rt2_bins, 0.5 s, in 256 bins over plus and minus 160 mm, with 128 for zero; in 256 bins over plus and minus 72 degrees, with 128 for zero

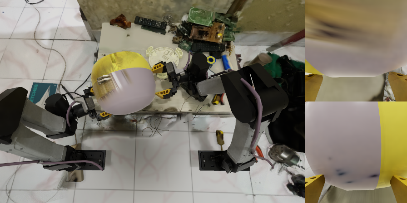R 322 -14 115, -23 97 0, 97 23 2, 94. L 257 204 64, 44 -89 -14, -90 -42 -12, 94. Camera 91 -4 644, 27 0 -96, 0 -100 0

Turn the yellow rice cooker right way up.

0 132 128 118 128 128 128 0 134 129 115 129 129 129 0
